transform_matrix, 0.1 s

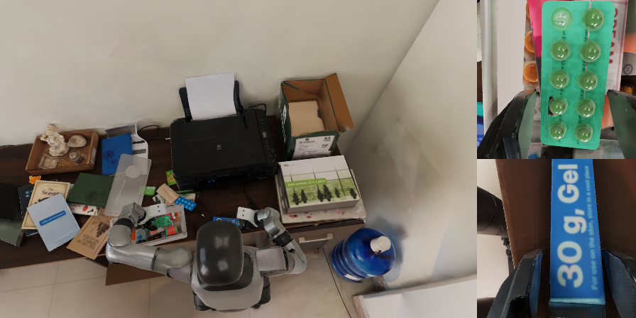R 213 -54 15, 11 67 -74, 99 -17 -1, 42. L 226 292 44, 5 -23 -97, -97 -24 1, 49. Camera -158 -34 1131, 52 -3 -85, -6 -100 0
right matrix: 0.129 0.986 0.109 0.213 0.725 -0.169 0.668 -0.054 0.677 -0.007 -0.736 0.015; gripper: 0.042
left matrix: 0.233 -0.971 0.052 0.226 -0.943 -0.238 -0.232 0.292 0.237 0.005 -0.971 0.044; gripper: 0.049

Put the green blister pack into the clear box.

right gripper: 0.043
left matrix: 0.240 -0.969 0.055 0.225 -0.940 -0.246 -0.235 0.293 0.242 0.005 -0.970 0.044; gripper: 0.048
